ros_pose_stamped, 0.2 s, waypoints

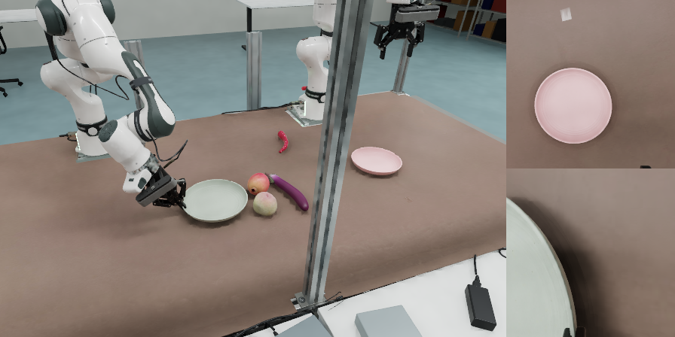R 533 -256 33, 1 49 -87, -1 -87 -49, 5. L 542 478 453, 0 5 -100, -20 -98 -4, 89. Camera 1473 -339 775, -79 28 -55, 33 94 0
right_pose: {position: {x: 0.5335, y: -0.2559, z: 0.0330}, orientation: {x: -0.968, y: 0.006, z: -0.004, w: 0.251}}
right_gripper: {position: 0.0046}
left_pose: {position: {x: 0.5416, y: 0.4782, z: 0.4528}, orientation: {x: -0.995, y: 0.102, z: 0.003, w: 0.022}}
left_gripper: {position: 0.0890}

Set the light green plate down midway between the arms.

right_pose: {position: {x: 0.5288, y: -0.2578, z: 0.0573}, orientation: {x: -0.968, y: 0.007, z: -0.002, w: 0.250}}
right_gripper: {position: 0.0000}
left_pose: {position: {x: 0.4996, y: 0.4553, z: 0.4276}, orientation: {x: -0.995, y: 0.100, z: -0.001, w: 0.022}}
